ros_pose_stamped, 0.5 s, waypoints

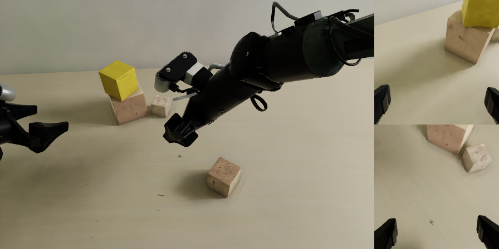R 358 -9 116, 32 47 -82, 83 -56 0, 89. L 400 296 90, 75 -45 -49, -52 -86 0, 99. Camera 12 -21 482, 68 1 -73, -1 -100 -2
right_pose: {position: {x: 0.3583, y: -0.0086, z: 0.1165}, orientation: {x: -0.843, y: -0.446, z: -0.264, w: 0.141}}
right_gripper: {position: 0.0894}
left_pose: {position: {x: 0.3997, y: 0.2956, z: 0.0903}, orientation: {x: 0.831, y: -0.233, z: 0.487, w: 0.134}}
left_gripper: {position: 0.0991}

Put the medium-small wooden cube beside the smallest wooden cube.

right_pose: {position: {x: 0.2706, y: -0.1012, z: 0.0817}, orientation: {x: -0.873, y: -0.459, z: -0.146, w: 0.079}}
right_gripper: {position: 0.0900}
left_pose: {position: {x: 0.3997, y: 0.2955, z: 0.0903}, orientation: {x: 0.831, y: -0.234, z: 0.487, w: 0.133}}
left_gripper: {position: 0.0997}
